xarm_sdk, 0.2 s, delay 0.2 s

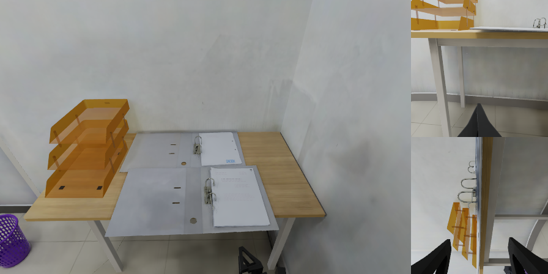R 481 -54 3, 95 30 0, 0 -1 -100, 57. L 362 381 -64, 99 14 7, 14 -99 0, 0. Base. Head 0 36. Camera 151 60 712, 82 1 -57, 1 -100 -1
right.set_servo_cartesian([481.2, -54.1, 2.8, -90.2, -0.5, -72.7])
right.set_gripper_position(537)
left.set_servo_cartesian([362.1, 380.8, -64.3, 1.2, -85.7, -173.3])
left.set_gripper_position(0)
base.move(0.0, 0.0, 0.0)
head.move(0.0, 35.5)

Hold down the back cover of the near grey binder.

right.set_servo_cartesian([481.2, -54.1, 2.9, -90.1, -0.5, -72.6])
right.set_gripper_position(538)
left.set_servo_cartesian([362.1, 380.8, -64.4, 1.3, -85.7, -173.4])
base.move(7.0, 6.2, -2.2)
